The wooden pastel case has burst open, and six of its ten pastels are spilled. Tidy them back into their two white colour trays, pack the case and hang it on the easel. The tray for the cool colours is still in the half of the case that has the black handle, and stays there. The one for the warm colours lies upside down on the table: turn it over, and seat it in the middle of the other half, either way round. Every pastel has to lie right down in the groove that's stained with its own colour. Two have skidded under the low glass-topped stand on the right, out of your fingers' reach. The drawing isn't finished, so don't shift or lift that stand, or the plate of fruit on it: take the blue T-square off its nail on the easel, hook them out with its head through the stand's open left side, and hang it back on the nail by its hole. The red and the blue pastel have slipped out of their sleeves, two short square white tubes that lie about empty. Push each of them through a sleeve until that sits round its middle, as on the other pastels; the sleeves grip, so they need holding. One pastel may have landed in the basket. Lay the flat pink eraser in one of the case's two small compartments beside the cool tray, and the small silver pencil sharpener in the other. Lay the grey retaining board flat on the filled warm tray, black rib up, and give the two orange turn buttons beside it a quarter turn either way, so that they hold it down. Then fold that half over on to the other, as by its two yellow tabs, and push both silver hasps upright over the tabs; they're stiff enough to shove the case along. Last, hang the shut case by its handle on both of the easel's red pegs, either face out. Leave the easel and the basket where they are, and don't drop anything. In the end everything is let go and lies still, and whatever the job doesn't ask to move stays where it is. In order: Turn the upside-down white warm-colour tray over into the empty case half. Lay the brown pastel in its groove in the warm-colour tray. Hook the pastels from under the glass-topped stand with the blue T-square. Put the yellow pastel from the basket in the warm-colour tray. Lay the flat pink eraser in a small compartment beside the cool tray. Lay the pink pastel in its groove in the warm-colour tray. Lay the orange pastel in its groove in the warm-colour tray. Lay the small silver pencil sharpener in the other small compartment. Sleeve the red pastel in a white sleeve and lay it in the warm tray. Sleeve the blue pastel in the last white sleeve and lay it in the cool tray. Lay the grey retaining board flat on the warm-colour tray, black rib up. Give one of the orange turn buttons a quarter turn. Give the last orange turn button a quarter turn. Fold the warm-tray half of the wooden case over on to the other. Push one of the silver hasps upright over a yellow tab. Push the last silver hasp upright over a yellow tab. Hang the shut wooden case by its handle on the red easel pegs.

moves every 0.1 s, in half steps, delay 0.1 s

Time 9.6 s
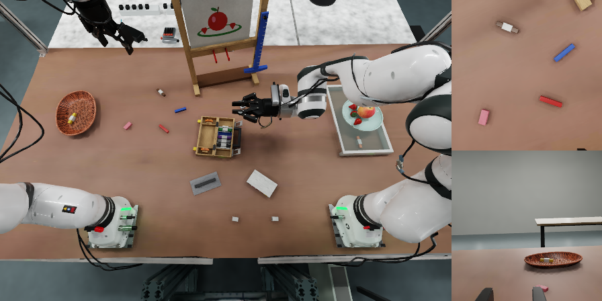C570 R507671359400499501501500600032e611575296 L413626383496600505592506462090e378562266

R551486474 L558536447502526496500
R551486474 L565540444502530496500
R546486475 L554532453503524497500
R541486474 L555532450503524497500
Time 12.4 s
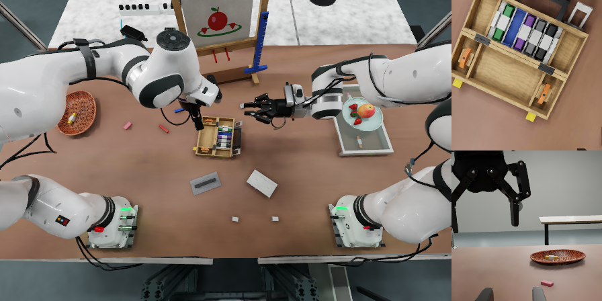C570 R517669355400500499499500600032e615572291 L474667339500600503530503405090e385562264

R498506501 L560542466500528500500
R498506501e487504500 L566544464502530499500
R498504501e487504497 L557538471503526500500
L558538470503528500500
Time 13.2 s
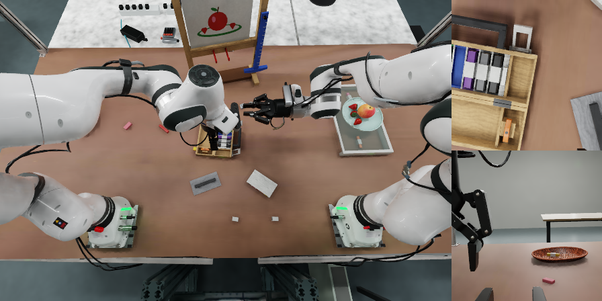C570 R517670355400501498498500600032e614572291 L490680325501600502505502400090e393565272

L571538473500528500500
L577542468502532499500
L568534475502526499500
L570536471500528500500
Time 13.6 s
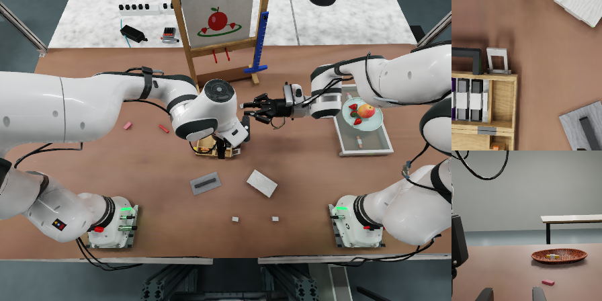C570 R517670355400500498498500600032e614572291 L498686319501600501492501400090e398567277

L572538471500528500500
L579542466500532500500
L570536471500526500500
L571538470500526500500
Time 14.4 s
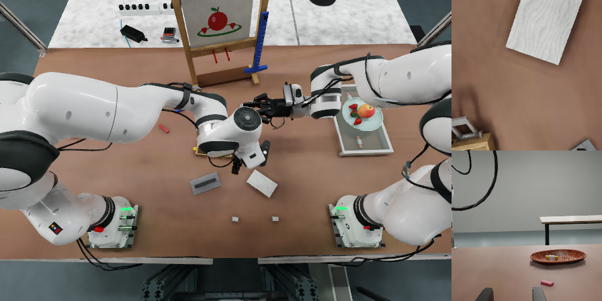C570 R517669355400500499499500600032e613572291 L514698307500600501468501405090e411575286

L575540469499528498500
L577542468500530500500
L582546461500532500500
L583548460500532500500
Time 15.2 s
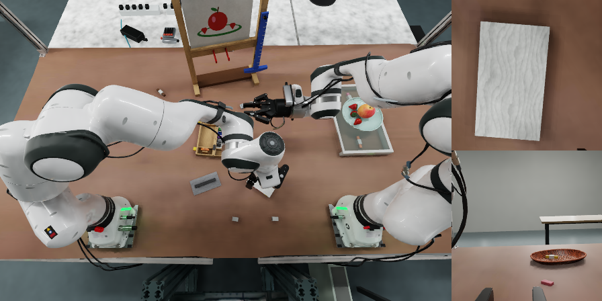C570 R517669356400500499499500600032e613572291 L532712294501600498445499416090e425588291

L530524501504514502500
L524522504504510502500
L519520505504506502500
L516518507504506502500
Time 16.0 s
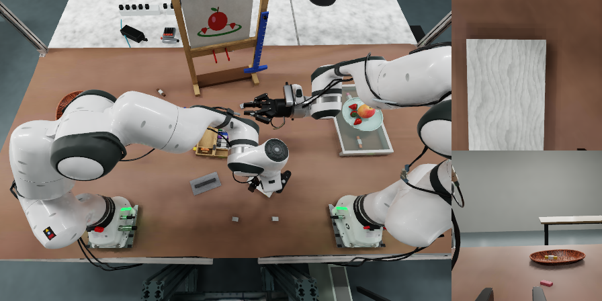C570 R517669355400500499499500600032e612572290 L533718293500600498442498419090e429593293

L516514507
L516510507
L516504507
L518502509
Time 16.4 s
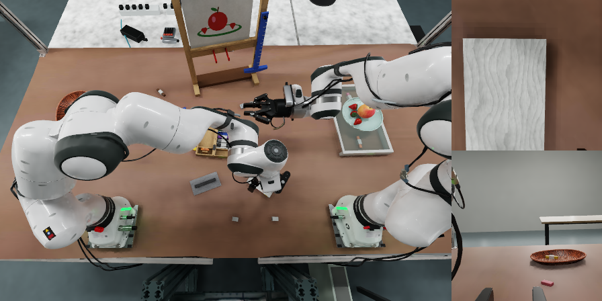C570 R517669355400500499499500600032e612572290 L533720293499600498442498419090e430594293

L518500509
L514500507
L510502502
L504502502
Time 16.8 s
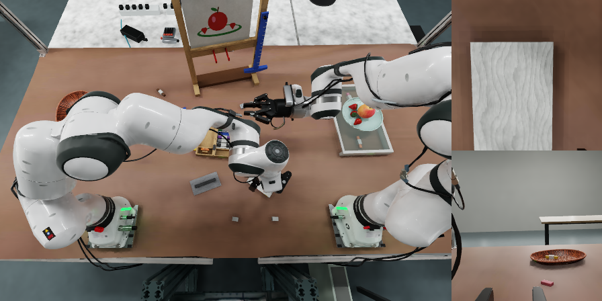C570 R517669355400500499499500600032e612572290 L535719294501600500441500420090e430594293

hold
hold
hold
hold
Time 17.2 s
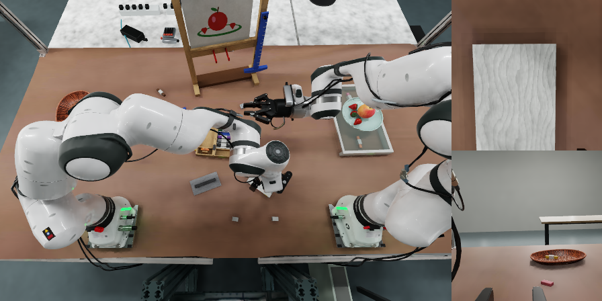C570 R517669355400500499499500600032e612572290 L536720294501600500441500419090e431595293

hold
L506508495
L515520490
L523532487
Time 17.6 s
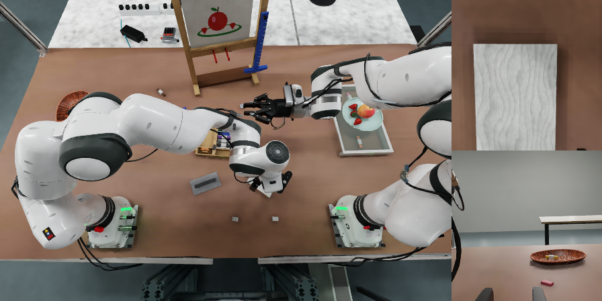C570 R517669355400500499499500600032e612572290 L536720294501600500441500419090e432596293

L527540483
L523534487
L519532492
L513528497
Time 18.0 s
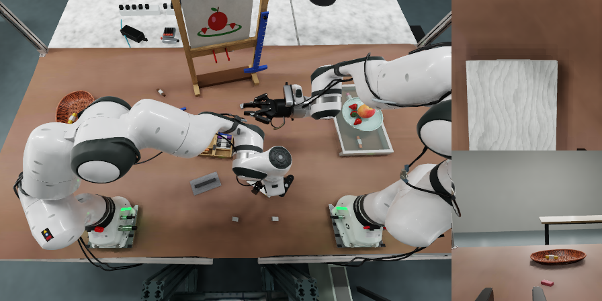C570 R517669355400500499499500600032e612572290 L539725292500600500441500419090e434599292

L510520500
L506518501
L506518501
L503518500
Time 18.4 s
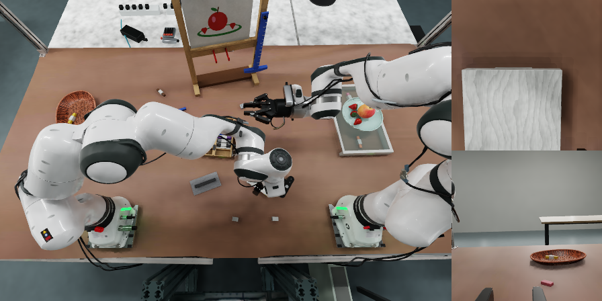C570 R517669355400500499499500600032e612572290 L540729292500600500441500419090e436601293

L503516500
L503516500
L503516500
L503512500
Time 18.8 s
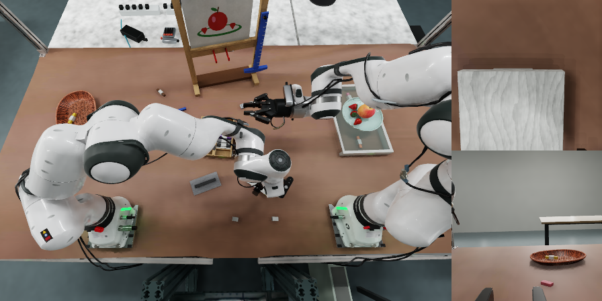C570 R517669355400500499499500600032e612572290 L540731292500600500441500419090e437603293

L504508499
L504504499
hold
hold
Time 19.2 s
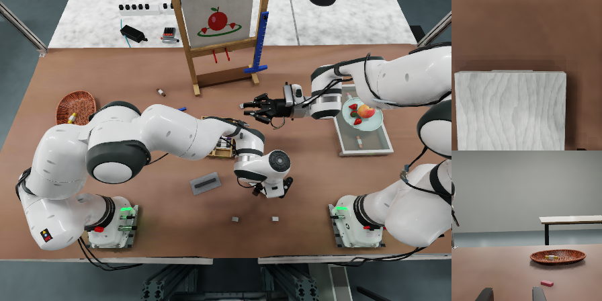C570 R517669355400500499499500600032e612572290 L540732292501600500441500419090e437604293

hold
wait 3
L500500500500500503460
L498500501500500503460
L498500501500500503460
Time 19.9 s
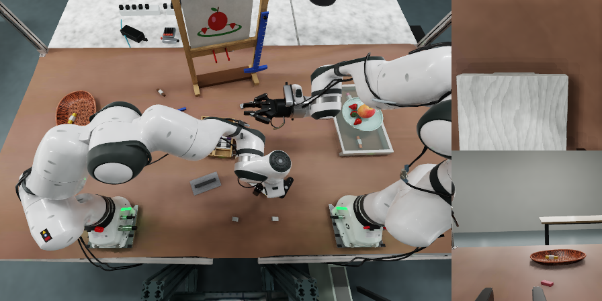C570 R517669355400500499499500600032e612572290 L541732292501600500441500419073e437604293

L496500501500500503460
L496500501500500503460
L494500499498500501460
L496500498
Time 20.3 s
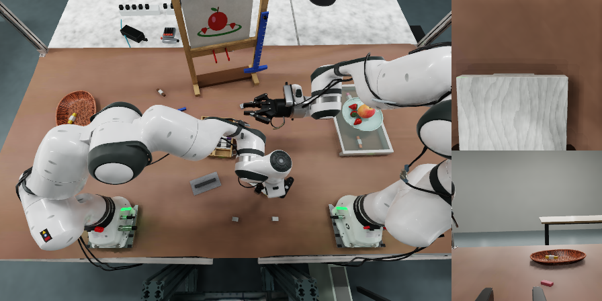C570 R517669355400500499499500600032e612572290 L540732292500600500441500419073e438604293

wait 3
R516500500 L496486498
R533500499 L496470498
R556500498 L496440498
R574500496 L497412497
R568496491 L496412498
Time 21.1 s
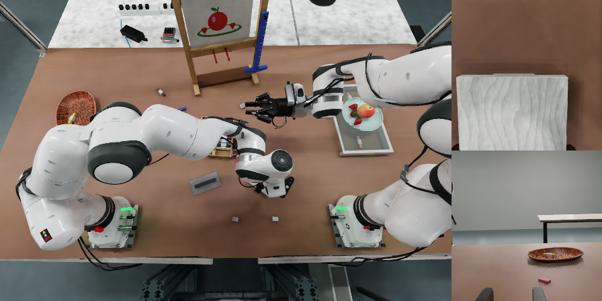C570 R521670357400501499499500600032e613572291 L541729292500600500441500419073e437603293

R569492487 L487402503
R568488482 L478402505
R566486479 L468408508489494496490
R563482479 L456416513482488491490
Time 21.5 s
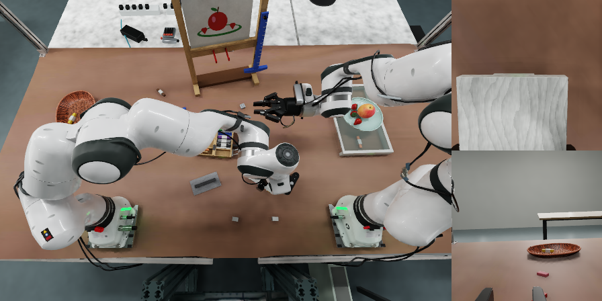C570 R530672358400502499499501600032e615572292 L542716294500600500443500418073e432597293

R552480478 L443430519473480486490
R543478477 L434440526468474483490
R531476475 L427448531465470480490
R524476475 L423454535464466478490
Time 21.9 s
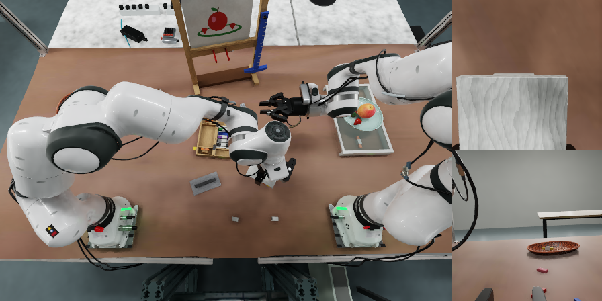C570 R535673359400502499499502600032e617572293 L535707299509598483457488411073e422590298

R518476475 L421458537465466477490
R518476475 L420460535467466478490
R517476476 L420460535468464477490
R517476476 L421460537469464479490
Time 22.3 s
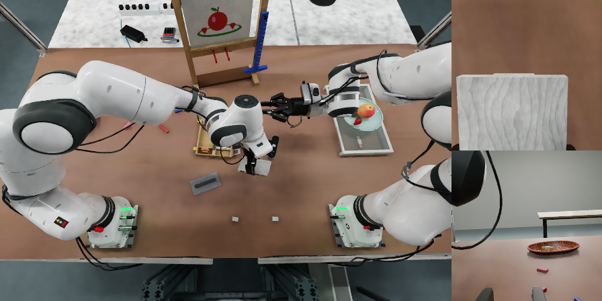C570 R535672358400502499499502600032e617571292 L527703305522592467470474408073e410585304

R515476480 L422462538469464479490
R513482487 L422464541471464480490
R506488492 L422466541471462480490
R503498497 L423468542472462482490
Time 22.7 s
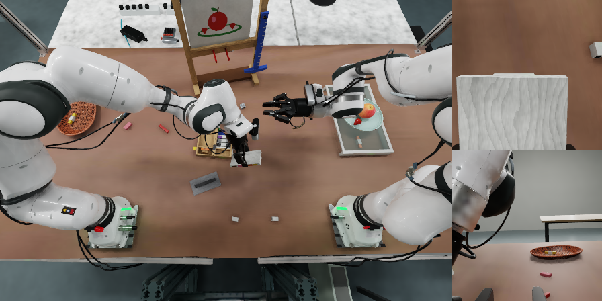C570 R537669355400500499499500600032e620570290 L519697312538581455484458411073e396582309

R498504501 L423470542472460482490
R495508504 L425472544472460482490
R495508504 L426474543472460482490
R495508504 L428478541472460482490
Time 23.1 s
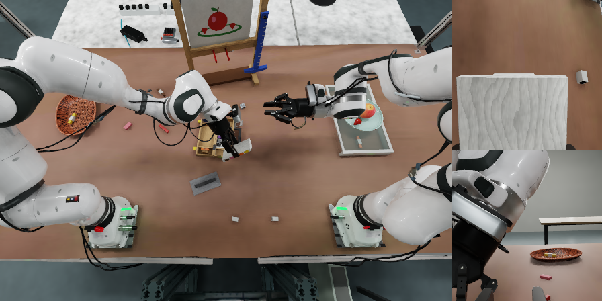C570 R537668355400499499499500600032e621569289 L509691320554568451497443418073e382581312

R495508504 L432478540469460481490
R495508504 L437478539468460480490
R495508504 L438478538467462478490
R495508504 L440476537465462480490
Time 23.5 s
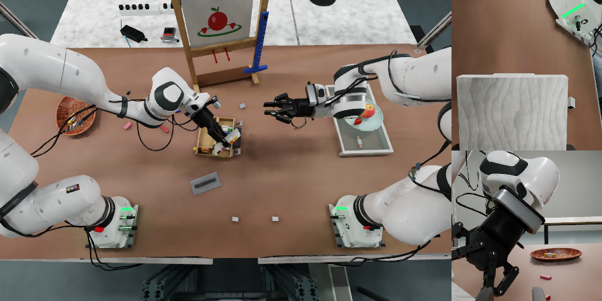C570 R537668355400499499499500600032e621569289 L498686329571553454508429430073e366582313

R495508504 L440474534464462478490
R495508504 L440472534464462478490
R495506504 L439470532464462478490
R495506504 L439470532464462478490
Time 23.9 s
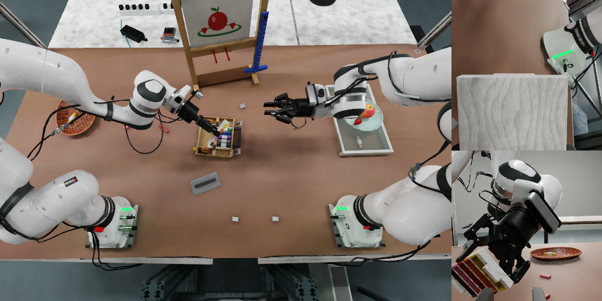C570 R537669355400500499499500600032e620570290 L489681337584537460512416447073e352586314

R495504504 L437470531464460478490
R497502503 L439470530464460478490
L439472530464462478490
L439472527464462478490
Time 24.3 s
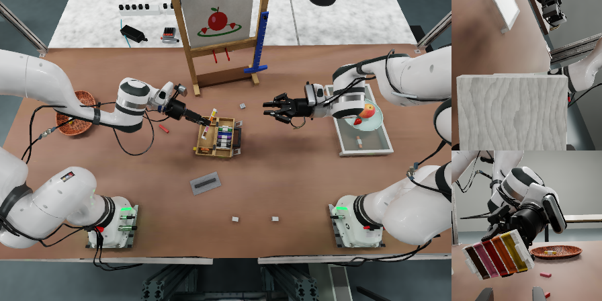C570 R537670356400500499499500600032e620570290 L480677345594521472511406467073e339591312

L440472528465462480490
L445474525468464483490
L458480512476472486490
L464484504478478489490
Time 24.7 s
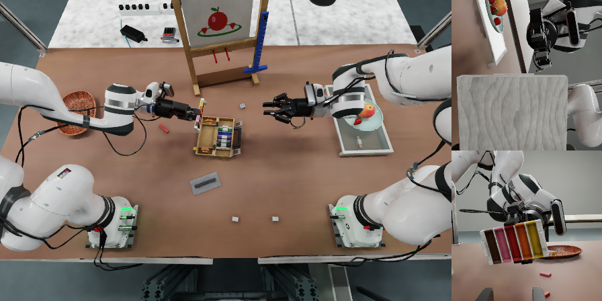C570 R537670356400500499499500600032e620570290 L473672352599508486506401484073e329596309

L472488500481480492490
L475492498484482493490
L478494495485484494490
L481500490490488498490
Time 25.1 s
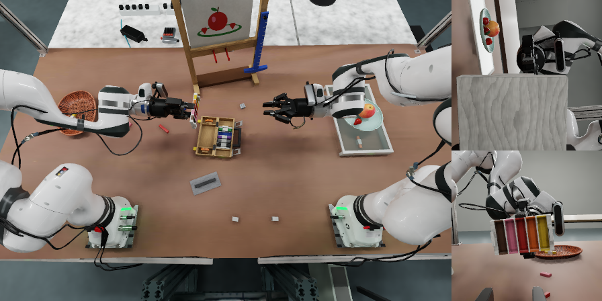C570 R537670356400500499499500600032e620570290 L469670355600503493502400492073e324598307

Re492500494 L484500487490490498490
Re492500494 L484500487492490499490
L484500487489490499490
L483500488489490499490
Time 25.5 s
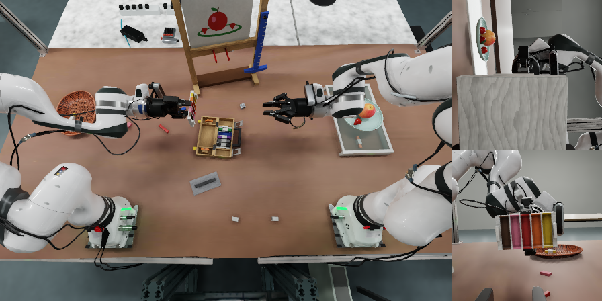C570 R537670355400501498498499600032e619570290 L467669357600500497500400496073e322599306

R504498502 L486502486490490500490
R504498502 L490504482493494501490
L495506478494496502490
L497508477
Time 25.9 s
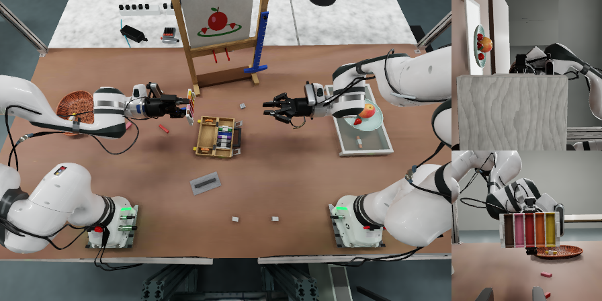C570 R537669355400500498498500600032e619570290 L466668358600499500499400498073e321600304

L498508476
L497508477
L496510480
L495510488
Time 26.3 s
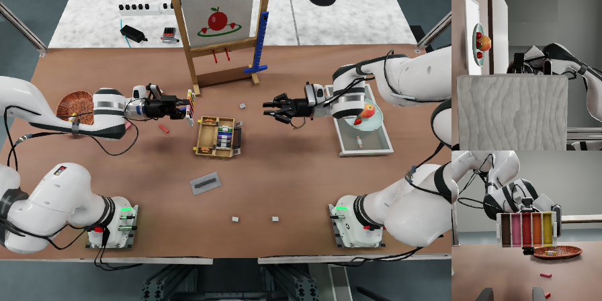C570 R537670355400500499499500600032e619570290 L466668356600498500498400501073e320600304

L498508494
L500506500
hold
hold
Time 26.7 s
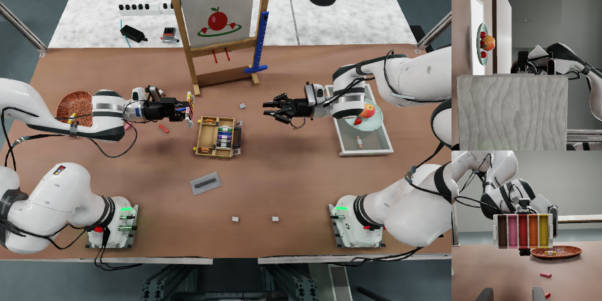C570 R537670355400500499499500600032e619570290 L465669355600500501500400501073e319600303

hold
hold
R480498501
R459498500
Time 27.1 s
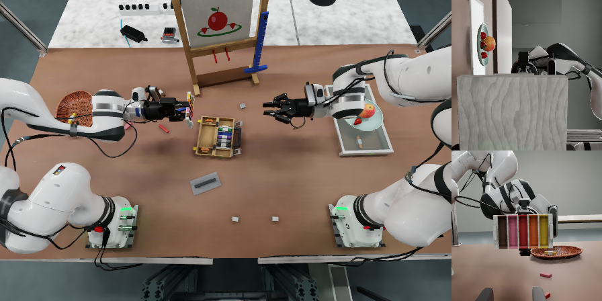C570 R536669355400500499499500600032e618570289 L465669355600500501500400500073e319600303

R436498498
R421502498
R413506502
R413508504
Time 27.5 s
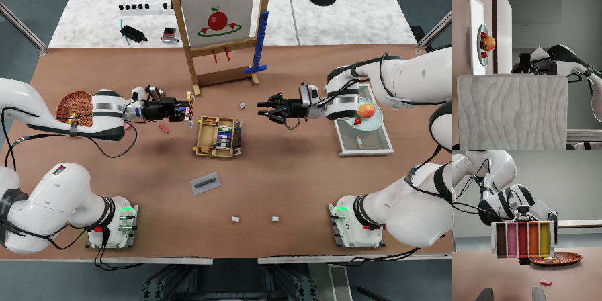C570 R528668354400498500500500600032e616570289 L465669355600500501500400500073e320600303

R414510509
R414510509
R415510510
R414510509
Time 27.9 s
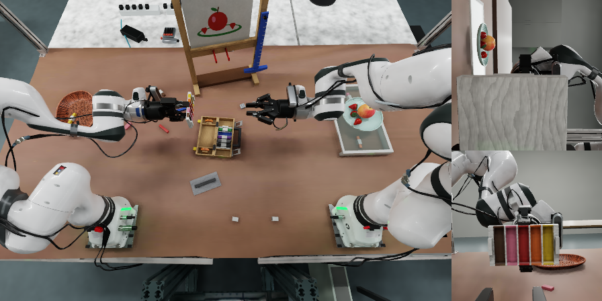C570 R515668354400498499499500600032e611572288 L466669355600500501500400500073e320600303

R414510509
R411510509
R411508509
R411508509
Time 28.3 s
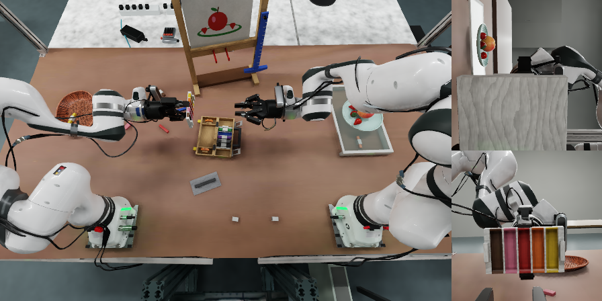C570 R503667354400498499499500600032e606574288 L466669355600500501500400500073e320600303

R411508509
R411508509
R411508509
R410508510
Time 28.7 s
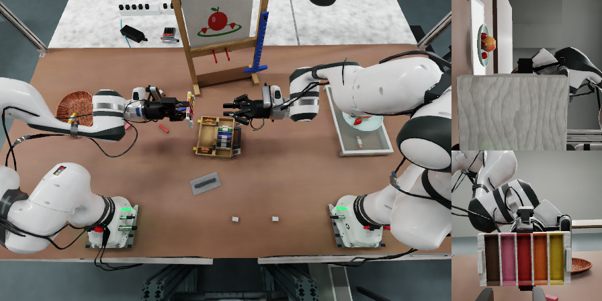C570 R492667353400498499499500600032e601576289 L466669355600500501500400500073e320599303

R410508510
R410508510
R412508510
R418506511
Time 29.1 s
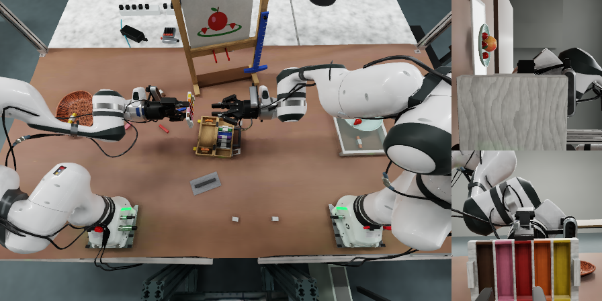C570 R482667353400499499499500600032e597579289 L466669355600500501500400500073e320599303

R431506510
R441506510
R449506511
R456506510e472518497
